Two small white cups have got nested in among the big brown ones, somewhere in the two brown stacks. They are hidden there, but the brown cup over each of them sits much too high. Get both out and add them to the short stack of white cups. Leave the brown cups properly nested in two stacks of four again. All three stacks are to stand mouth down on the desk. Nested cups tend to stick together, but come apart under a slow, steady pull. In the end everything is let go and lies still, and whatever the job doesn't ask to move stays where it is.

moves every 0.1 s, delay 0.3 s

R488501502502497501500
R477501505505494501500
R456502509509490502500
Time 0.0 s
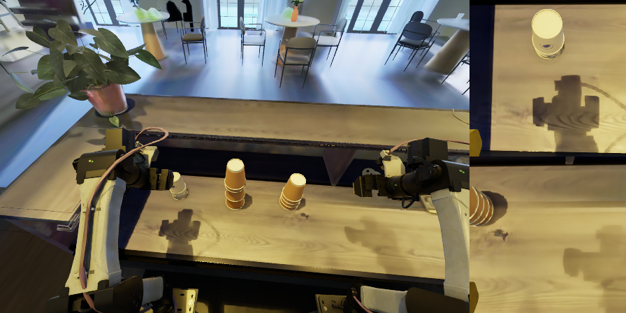C547 R614631339502589546600501493094 L436629347501588548600500497095

R441498512513487503500
R431495515517486505500
R429494519518486506500
R429494522519487506500
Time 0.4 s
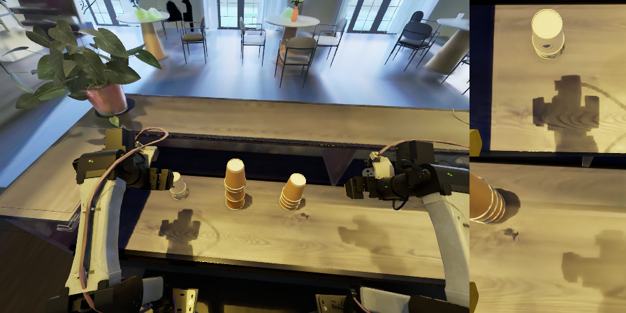C547 R602634340495587550600502505094 L436629347501588548600500497095

R428493525520487507500
R428493526520487507500
R427492527520487508500
R426490528520487508500
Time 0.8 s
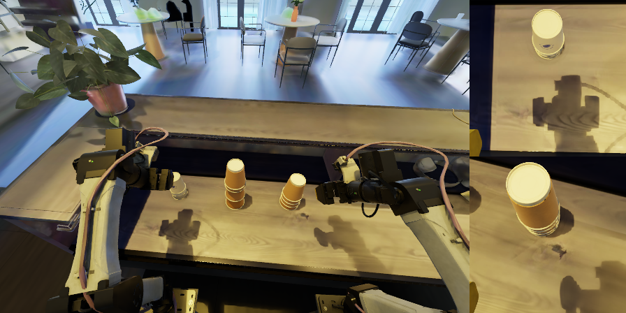C547 R577636343479579558596505528094 L436629347501588548600500497095

R424491529520487509500
R423492528520486509500
R422491527520485509500
R425486525521485510500
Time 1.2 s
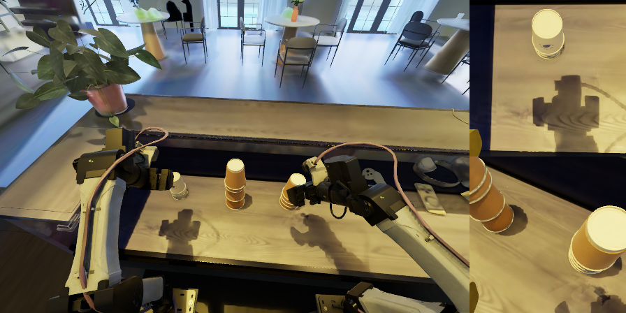C547 R552638348463568563588505546094 L436629347501588548600500497095

R427483523521485510500
R443481518518488508500
R455479514515490508500
R475479510511494506500
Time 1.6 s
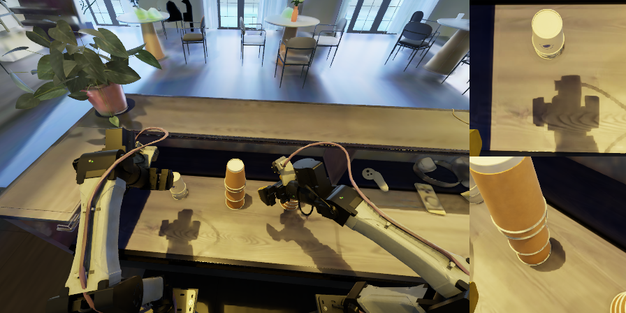C547 R531639352449557564580504560094 L436629347501588548600500497095

R487478507509497505500
R492480504507498504500
R493482502505498503500
R494484502505498503500
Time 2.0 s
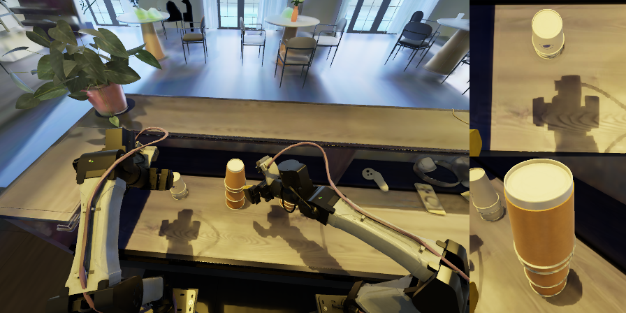C547 R520639356442549565575501566094 L436629347501588548600500497095

R494485502504498503500
R494485501504498503500
R494485501504498503500
R494485501504498503500
R494485501504498503500
R494485501504498503500
R494485501504498503500
R494486501504499503500
R495490500503499502500
R497495499
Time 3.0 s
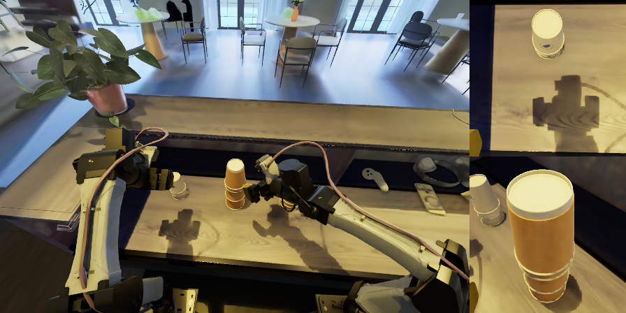C547 R520637357441547566575500566094 L436629347501588548600500497095

R499498500
hold
hold
hold
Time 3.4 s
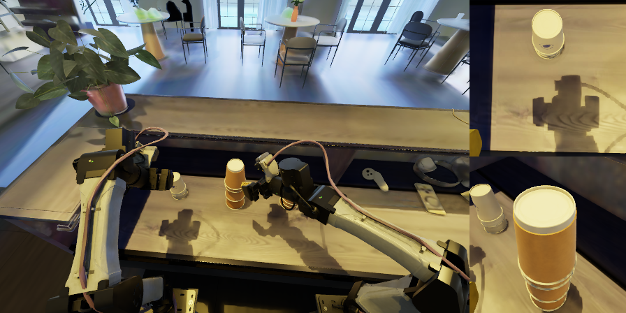C547 R519635357440544567574499567094 L436629347501588548600500497095

R499498500
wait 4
R490503509
R480506519500500501500
R470514530
R466522534
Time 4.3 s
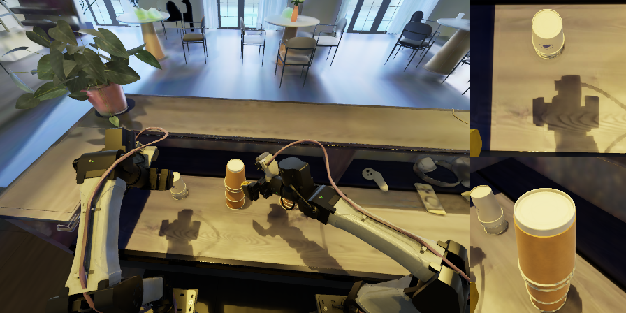C547 R518634357440543567574499567094 L436629347501588548600500497095

R469523533
R471519531
R476514527
R478511525
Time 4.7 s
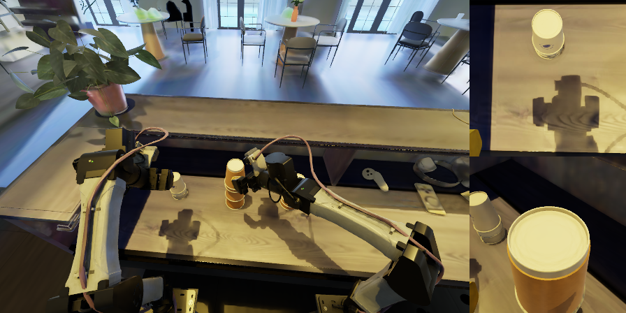C547 R507640367440544566574499568094 L436629347501588548600500497095

R488510515
R496510506499501500500
R501507501499501499495
R501506500499501499495
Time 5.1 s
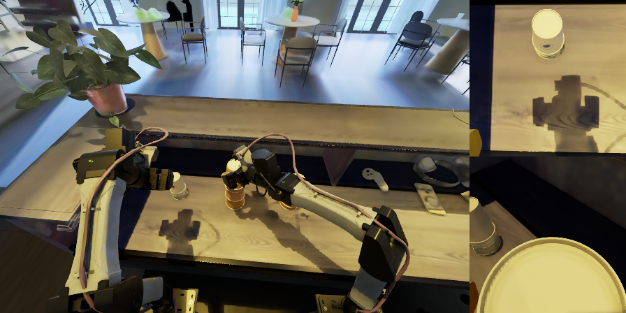C547 R500644375439543567574499568094 L436629347501588548600500497095

R501506500499501499494
R501506500499501499494
R501506500499501500494
R501506500499501500494
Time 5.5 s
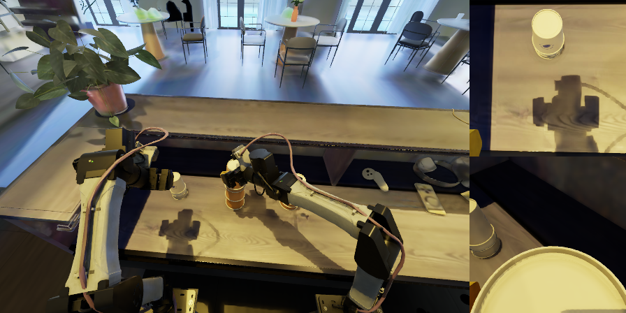C547 R500644375439543567574499568089 L436629347501588548600500497095

R502506500499501500494
R502507500498501499494
R502508499498501499494
R502508499498501499494
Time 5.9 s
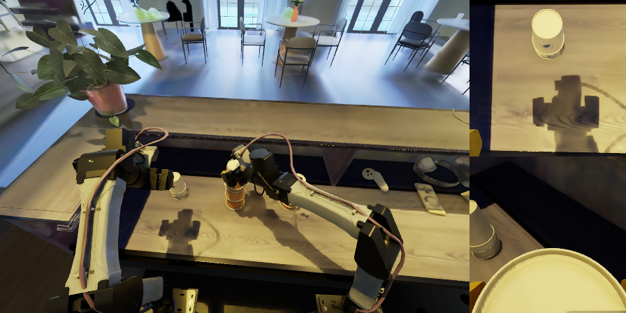C547 R500644375439542567574499568080 L436629347501588548600500497095

R502508499498501499494
R502508499498501499494
R502508499498501499494
R502508499498501499494
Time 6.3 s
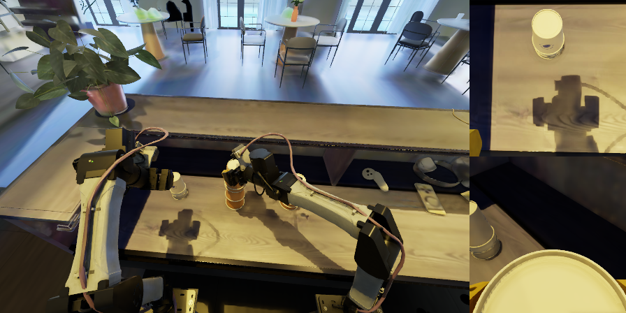C547 R500644375439542567574499568071 L436629347501588548600500497095

R502508499498501499495
R502507499498500499495
R501494499498500499507
R501481499
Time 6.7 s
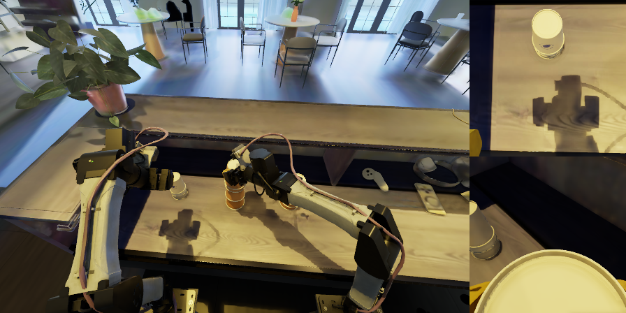C547 R500644375439542567574499568068 L436629347501588548600500497095

R501459500
R501438501
R501424500
R503425498498500498500
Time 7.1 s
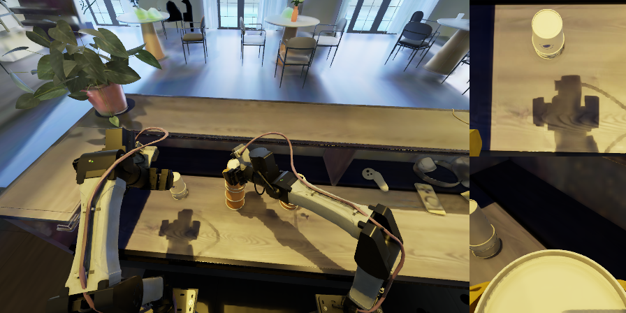C547 R500642375439544566574499568068 L436629347501588548600500497095

R504448497495500496500
R505471495493500494500
R506503495490500492500
R505519496490500492500
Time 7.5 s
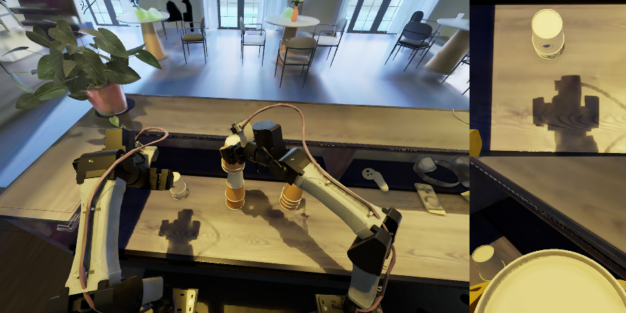C547 R498611377437535569574500568068 L436629347501588548600500497095

R504524496492500493500
R503516498495500495500
R502508499497500498500
R502504500
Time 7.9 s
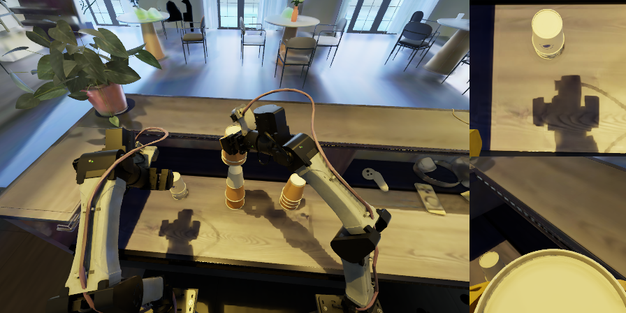C547 R499606376438541567574500568068 L436629347501588548600500497095

R501503500
R501502500
R501502500
R501502500
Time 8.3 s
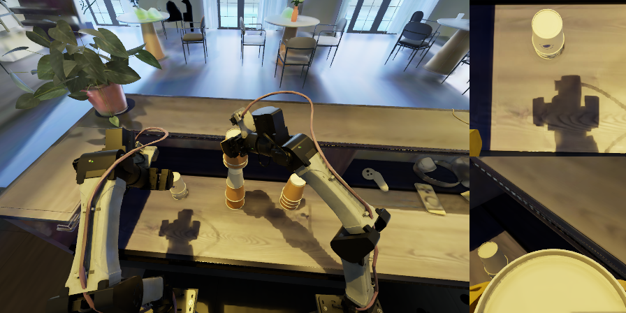C547 R500608375439543567574500568068 L436629347501588548600500497095

hold
R501502500
R501502500
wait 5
R502495488499500499500
R504490475
R507480456499498499500
R510465438
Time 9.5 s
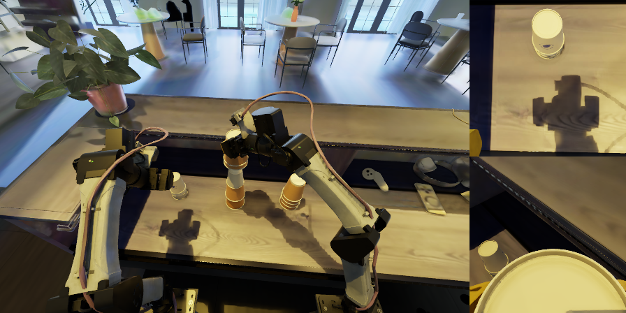C547 R500608375439544566574500568068 L436629347501588548600500497095

R510457435505498503500
R509461440507499505500
R503491456506500504500
R494515472505501504500
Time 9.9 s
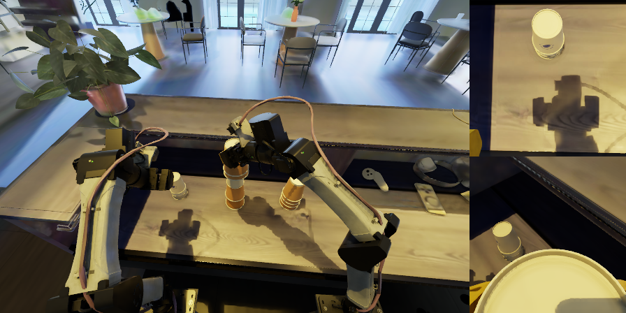C547 R499606360437549561570501571068 L436629347501588548600500497095

R484539487504502503500
R478546496505502505500
R474547502507502507500
R473543505508502509500
